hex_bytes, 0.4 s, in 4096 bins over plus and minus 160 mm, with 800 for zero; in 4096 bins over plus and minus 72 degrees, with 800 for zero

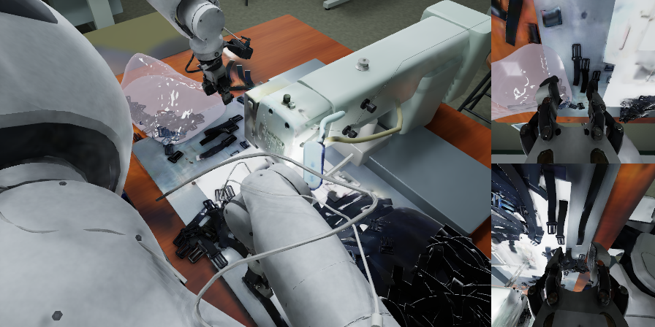R 47 624 268, 9 100 3, -71 9 -70, 48. L -69 613 794, 15 98 12, 62 0 -78, 50. Camera 720, 0 75 66, 100 0 0

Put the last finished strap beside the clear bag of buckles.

done
